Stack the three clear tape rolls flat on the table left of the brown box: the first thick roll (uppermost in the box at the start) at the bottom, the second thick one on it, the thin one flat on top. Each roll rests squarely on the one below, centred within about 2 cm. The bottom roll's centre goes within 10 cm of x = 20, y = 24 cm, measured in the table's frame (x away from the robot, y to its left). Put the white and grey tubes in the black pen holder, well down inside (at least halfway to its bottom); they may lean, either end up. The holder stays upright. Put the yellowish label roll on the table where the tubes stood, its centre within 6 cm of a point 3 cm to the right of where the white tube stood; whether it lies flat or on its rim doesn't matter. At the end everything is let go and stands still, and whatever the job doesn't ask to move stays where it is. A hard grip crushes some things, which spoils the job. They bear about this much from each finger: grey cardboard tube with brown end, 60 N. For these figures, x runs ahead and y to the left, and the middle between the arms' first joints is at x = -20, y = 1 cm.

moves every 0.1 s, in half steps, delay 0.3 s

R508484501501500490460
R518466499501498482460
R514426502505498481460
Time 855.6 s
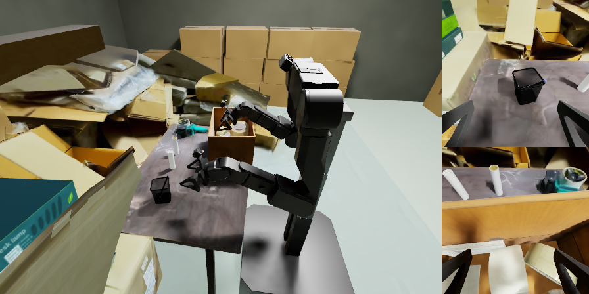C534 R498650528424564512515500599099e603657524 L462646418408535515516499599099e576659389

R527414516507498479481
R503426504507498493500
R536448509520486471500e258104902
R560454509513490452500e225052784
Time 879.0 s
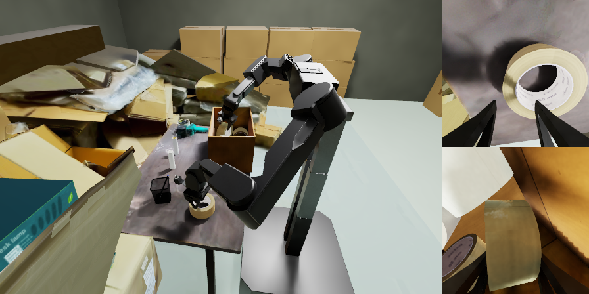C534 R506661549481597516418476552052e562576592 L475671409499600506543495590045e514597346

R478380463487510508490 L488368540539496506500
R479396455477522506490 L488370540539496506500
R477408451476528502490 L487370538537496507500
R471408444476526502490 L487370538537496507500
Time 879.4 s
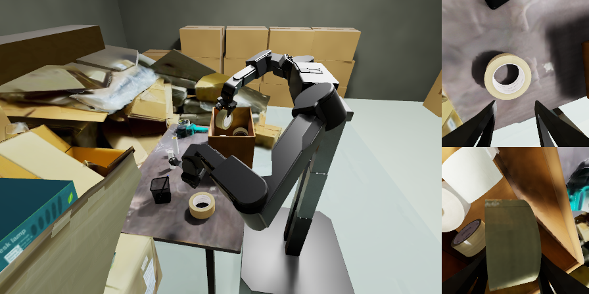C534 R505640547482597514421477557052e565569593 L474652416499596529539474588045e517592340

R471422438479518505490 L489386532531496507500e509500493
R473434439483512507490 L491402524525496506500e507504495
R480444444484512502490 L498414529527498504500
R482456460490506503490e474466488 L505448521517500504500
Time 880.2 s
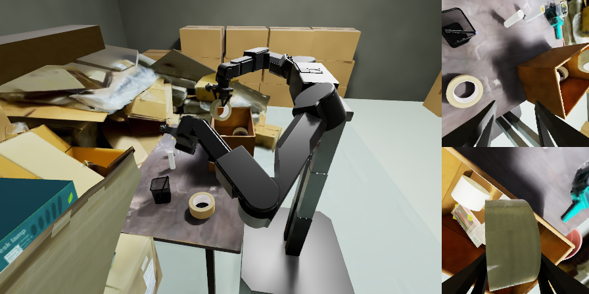C534 R499619531487599493445498583052e559563591 L470615427492577564534442574045e521589337

R464460420482512505490e438474467 L502468542513502504500
R464464418484514504490e436472463 L507480546510504502500
R472470450494506503490 L507482531509504503500
R478484445492504499490 L504496530e487522520
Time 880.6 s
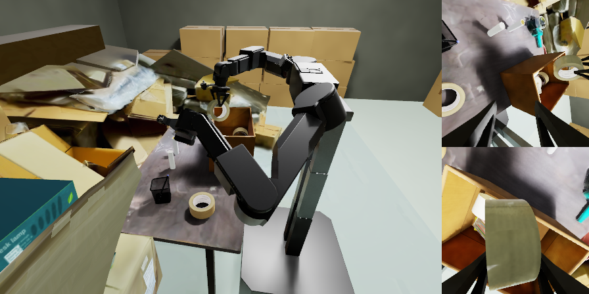C534 R495615518489598482459512590052e549561587 L469606433491567574532432566045e519592339

R467484440488516500490 L503510534e485526524
R458482419484514500490 L504520544
R474486435488504500490 L506518527
R474486445488510500490 L507516517
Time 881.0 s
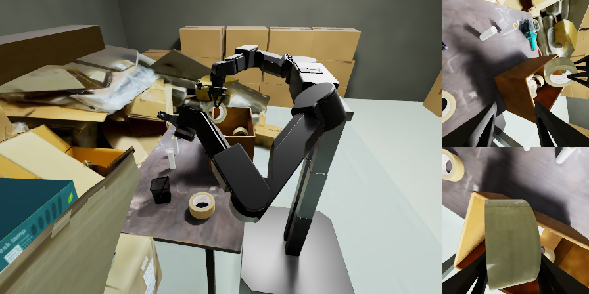C534 R491613510487597479467516593052e541559582 L468605438490564576533430563045e517594342

R467484440486516500490e456508462 L504514514
R460484421484514500490e442516450 L505516518
R476484433488506500490 L504512514
R475486443488508498490 L504512512
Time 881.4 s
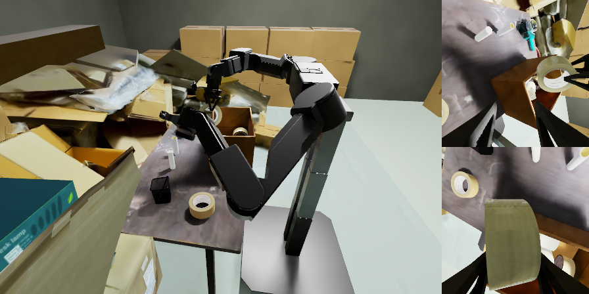C534 R486612499486595472476524594052e532562576 L468607443490563577534430562045e514597345

R472486448488514498490 L501512510
R469484440488512500490 L502512512
R481484440488504500490 L501512510
R484484458490504499490 L501510506
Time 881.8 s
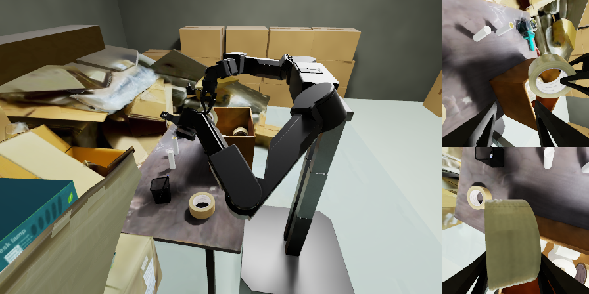C534 R481612488484593466486532594052e524566569 L468609445490563577534430562045e514598347

R483486470492506499490 L503508504
R486486472494504501490 L503506504
R491486469494502501490 L503504504
R492486471494502501490 L503504504
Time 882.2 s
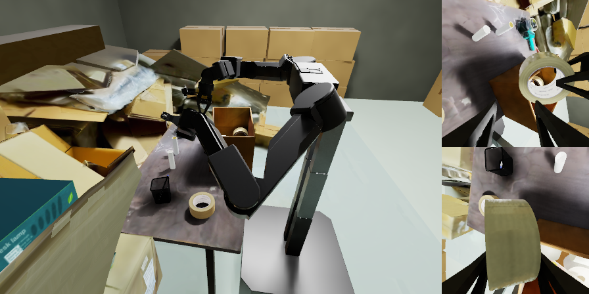C534 R477612480483591462492537592052e519570563 L468610446491563577534430562045e513599347

R492486473494502501490 L502504502
R492484475494502501490
R492484475494500501490
R493486479
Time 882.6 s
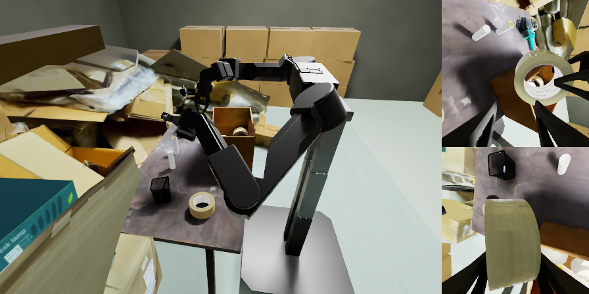C534 R475612477482590460495539592052e517572560 L469610447491563577534430562045e513599348

R496486484
R498486486
R498486488
R498486488
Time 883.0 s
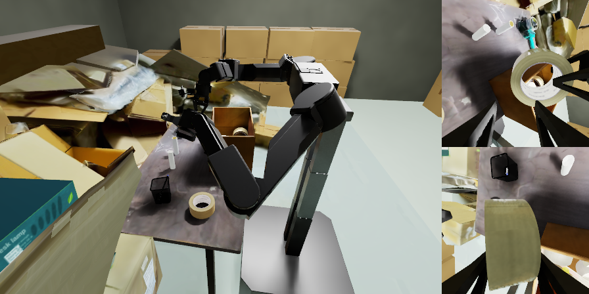C534 R474611475481589459497541591052e516573558 L469610447491563577534430562045e513599348

R498486488
R499488490
R499490494
R498492498
R498492500
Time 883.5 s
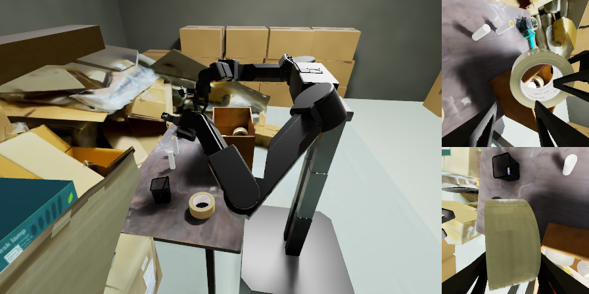C534 R474611474482589458496542591052e515573558 L469610447491564577534430562045e513599348

R498494500
R498494500
hold
hold
hold
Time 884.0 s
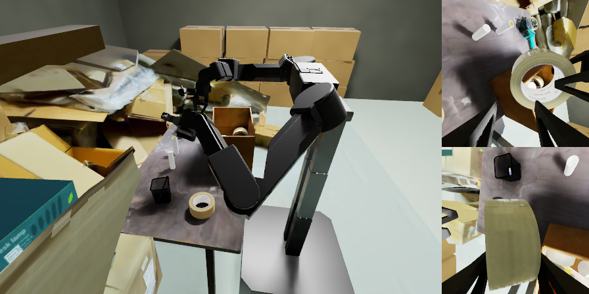C534 R474610473482589458496542591052e515573558 L469610447491564577534430562045e513599348

hold
L501518520499500496500
L504534540497500494500
L506542554497502494500
L505538550
L497534537
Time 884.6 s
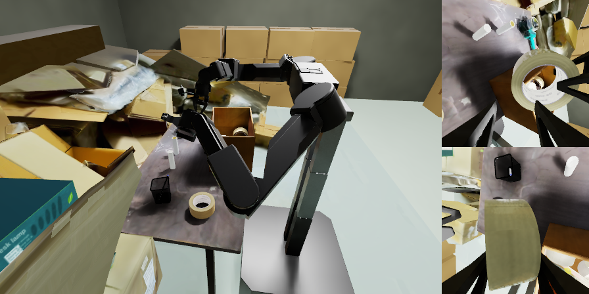C534 R474610473481589458496542591052e515572558 L468612448491564576533430563045e512600349

L497532533
L497530533
L497526533
L497516519
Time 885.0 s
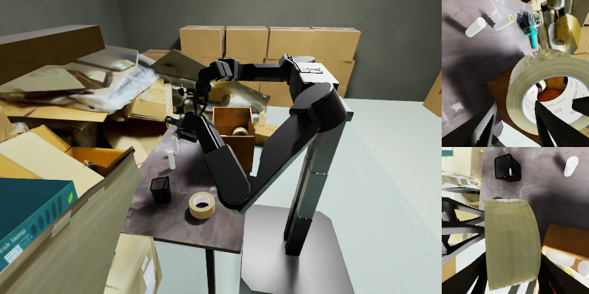C534 R474610473481589458496542591052e515572558 L469619458493565576532430563045e508604356

L499506506
L496498499500500500460
L496498499500500500460
L495500495500500500468
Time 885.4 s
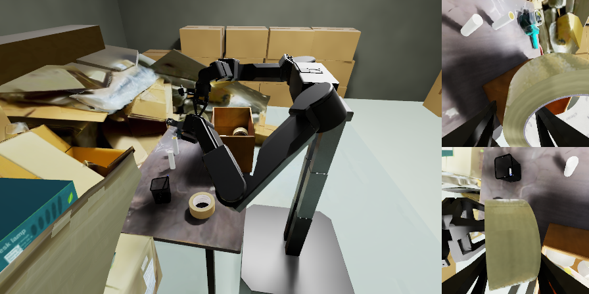C534 R474610473481589458496542591052e515572558 L469624463494565576532430563045e507607360

L497502494500500500473
L499502496500500500473
L500502498500500500473
R498500500500500500516
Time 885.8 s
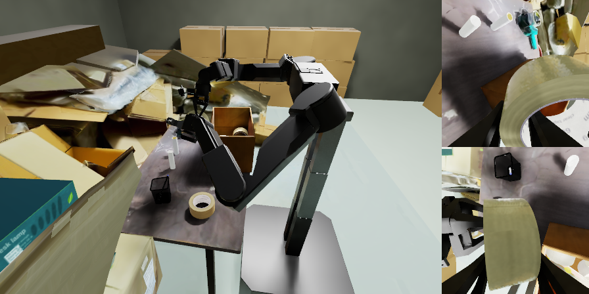C534 R474610473482589458496542591052e515572558 L469623463494564576533429563027e507607361

R500500500500500500516
R500500500500500500515
R502508502 L496494499
R504512501 L496488501
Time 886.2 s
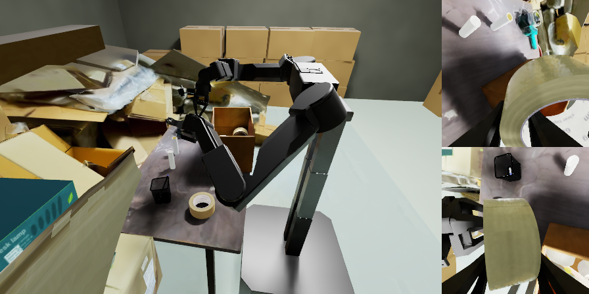C534 R474609473482589458495542591057e515572558 L469624463494565576532429563027e507607361

R504512501 L498490500
R502510502 L498490500
R508482513 L498492500
R514454526 L496492501
R523450547504502499500 L496490486494500501490
R528460569509504503500e538468549 L496488470488502500490
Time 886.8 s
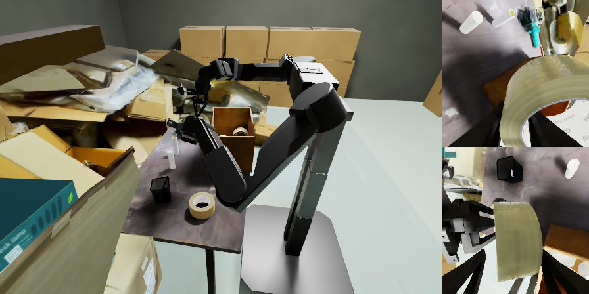C534 R474608473481588457495543590065e516571558 L470625463495565576532429563027e507607360

R539478571510502501500e542476550 L492486463484504502490
R540494563512500500500 L496490458480504503490
R542502565514500500500 L501492455476506502490e495464482
R545516570518500497500 L501490451476506502490e497460480
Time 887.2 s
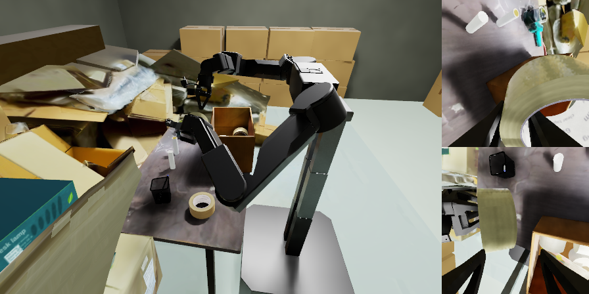C534 R478602482483591461498539592065e520566563 L468624459495569573532432566027e507604359

R536516551514500498500 L502488471486504502490
R532512550512500500500 L503492467484504502490
R538514553514500498500 L506500461478506499490
R545518572518502497500 L505500451474506500490
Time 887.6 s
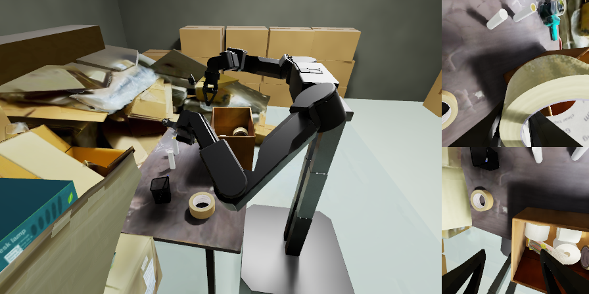C534 R485603493485594469499531595065e527562571 L467622450496578562534442574027e506597355

R532512552512500498500 L501496465484504502490
R533512548512500498500 L503504465484504502490
R538516555514500498500 L508516458478506499490e502450484
R547518570516500498500 L509516450474506500490e503440479
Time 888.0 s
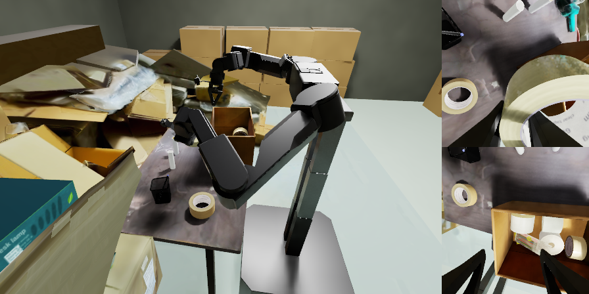C534 R492606503487597478501523597065e533559576 L467622441498586551536453581027e506590352

R534512552512502498500e544470524 L504508461482504501490
R535516545512502496500e537470517 L509522462484504500490
R542518550516498496500 L518540457480506499490
R550526565518500495500 L520548444475506498490e510466482
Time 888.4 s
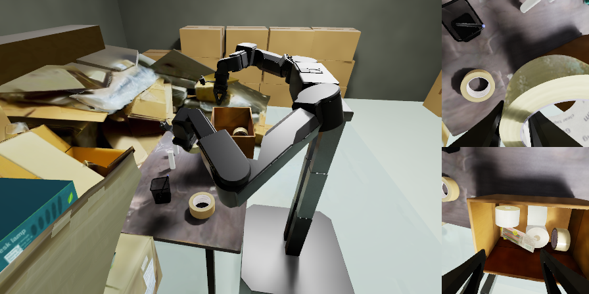C534 R499610515489599487503514599065e542555581 L467624432498592538538465586027e507582348

R540518549512502496500 L516532461484504498490e504462489
R540524537512500496500 L515530463484504498490
R544532538516500498500 L518540461480506499490
R558544548519502493500 L523556450475506498490
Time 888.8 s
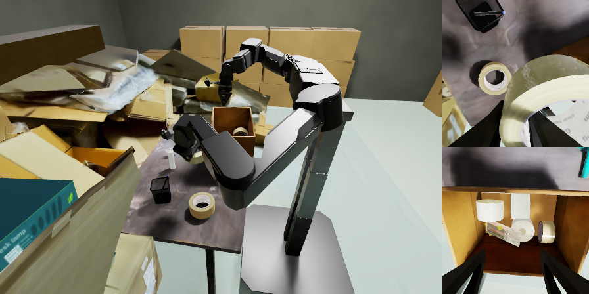C534 R505614523492600495503505600065e547551584 L469631424499596527540476588027e509579346

R543528534511500494500 L521540467483504496490
R542532526511500494500 L520540471485504496490e498484500
R543540530516500498500e498498498 L521550467482506499490e495484505
R559556530519500491500e491506497 L522556454475506498490
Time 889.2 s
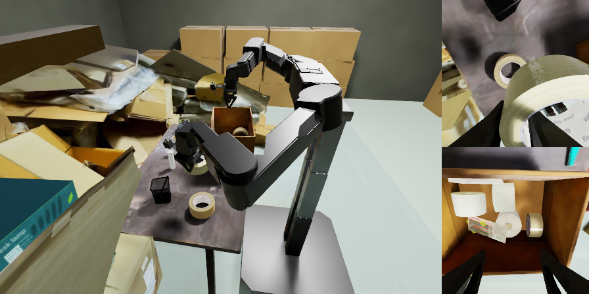C534 R512620530495600505504495600065e550551586 L470638416499599515543487590027e509575344

R547536519513500492500 L515536467484504498490
R541540514511498492500 L512534484493502497490
R548554521515498492500 L508542487
R560566523516498487500 L510554482495498497490
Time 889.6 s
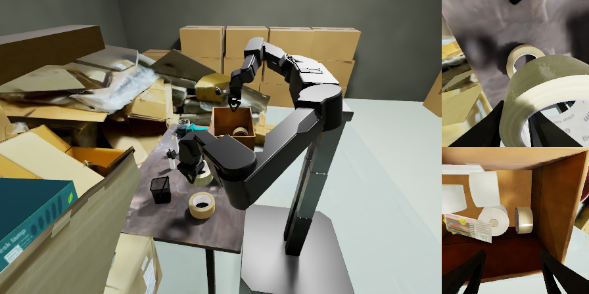C534 R519628536497599516506484599065e549552585 L473646409499600503545498589027e509574344

R549568517510496488500 L513572482493498495490e494520511
R532568513505496493500 L508572489495498497490e490524514
R522548511 L509552493495498495490
R516542512 L508536501497500494490
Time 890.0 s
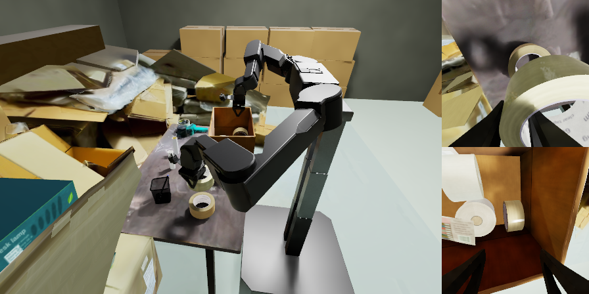C534 R526637542500597526507474596065e547556585 L473652408498600502546499589027e509576345

R504540514 L507526503
R509544517e518540511 L504524501
R509534519e520536513 L506522501
R514530514499506496500 L507524503
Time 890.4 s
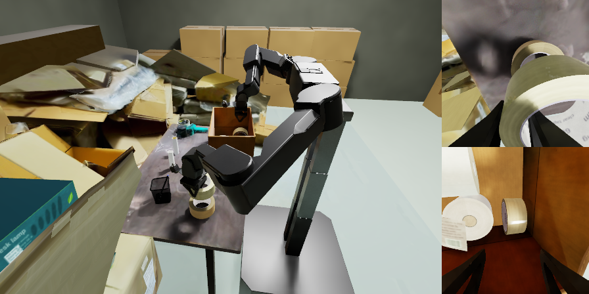C534 R528646542500596527503473596065e546563585 L474660406499600500545500589027e509579346

R503520510 L507526503
R499516508 L506526501
R501512510 L508522501
R503512510 L508516501
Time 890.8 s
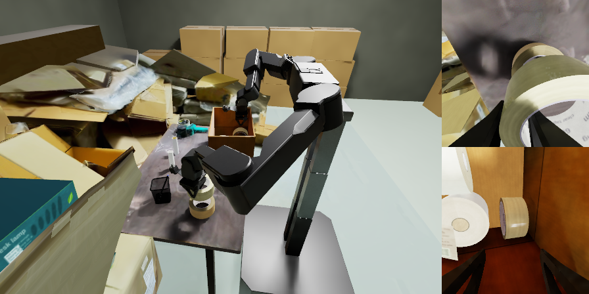C534 R529653544502596528503472596065e547569586 L473662406499600501545500589027e508580346

R501514510e520522509 L507514503
R503518510e522526511 L506512501
R509514509 L507512503
R505504509 L506512501
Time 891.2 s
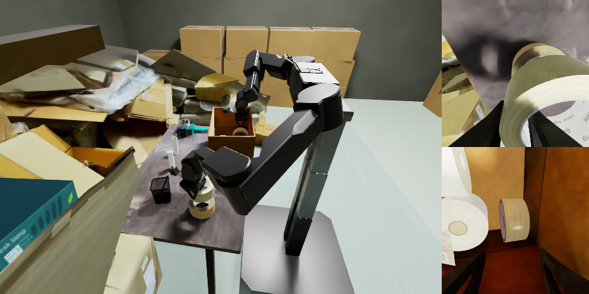C534 R529654545501596528503472596065e548570586 L473663406499600501545500589027e508580346

R499500506 L506510501
R499498506 L504506499
R501500506
R501500506
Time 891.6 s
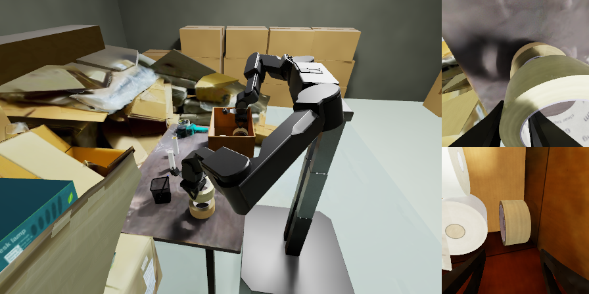C534 R529657545501596528503472596065e549573587 L474664406500600500545500589027e508581347

R503500506
hold
hold
hold
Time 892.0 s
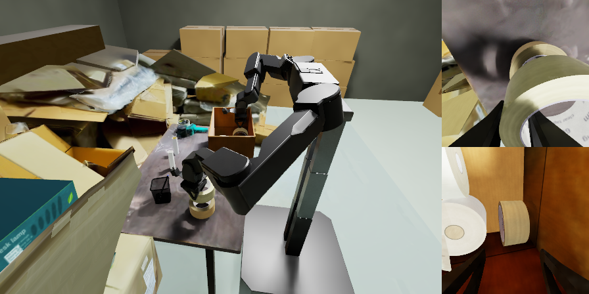C534 R529656546501596528504472596065e550573587 L474665406500600500546500589027e508581347

hold
R505524509 L498518500
R509548519 L496534503498500502490
R516558526501506496500 L498544502496500503490
R510552527502506498500 L501540504
R503546518e519534505 L498530500
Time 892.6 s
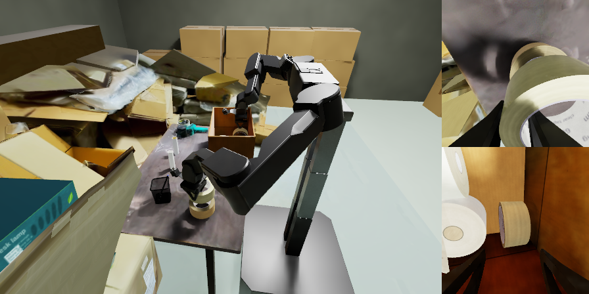C534 R530659547501596527503473596065e551575588 L474667406499600500546501589027e507582348

R507544517e519532503 L498526498
R504544516 L498524498
R500538516 L500524500
R501524510 L500514500
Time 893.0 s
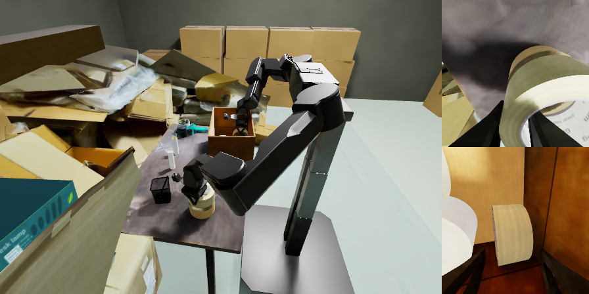C534 R531669550501596527504473596065e554581589 L474674407498600498546502589027e506586350

R505510503 L500504498
R499500496500502498460 L498498500500500502534
R499500496498500498460 L498498500500500502534
R497500494498500500460 L500498500500500500530
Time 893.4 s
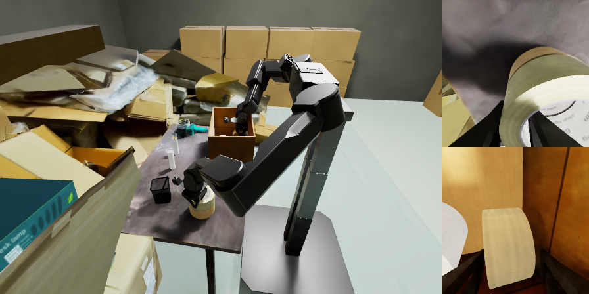C534 R531675553502596528505472596065e556585589 L474678407499600498545502589027e506588351

R499500496500500500460 L500498500500500500510
R501500496500500500460
R501502494498498500460
R501500496
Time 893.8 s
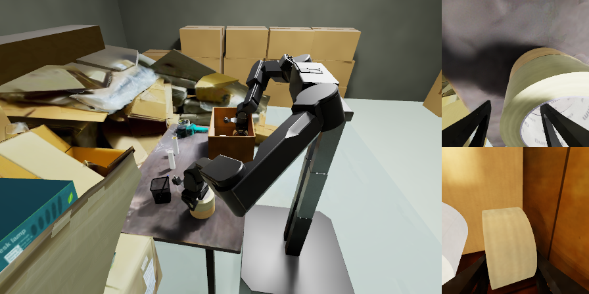C534 R531675553502596528506472596048e556585589 L473678407498600498546503589058e506588351

R501478494 L500472500
R499458494 L500444500
R491436491 L496408513509502503488
R493430497 L494388513515498504488e526460460
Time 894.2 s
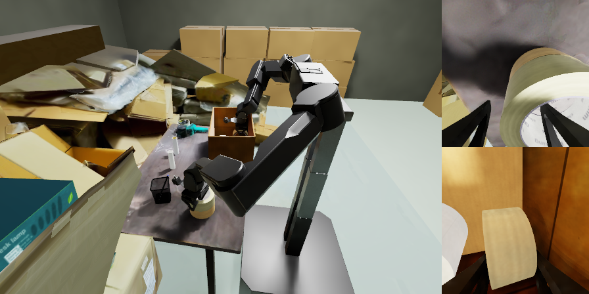C534 R531675553502596528506472596047e556584589 L474678406499600498545503589058e506587351

R493412495 L494384525527494504492e535472452
R493396493 L494390541537494505500
R484382486501498506490 L496394543539496502500
R481382481e507436503 L492392540539496504500
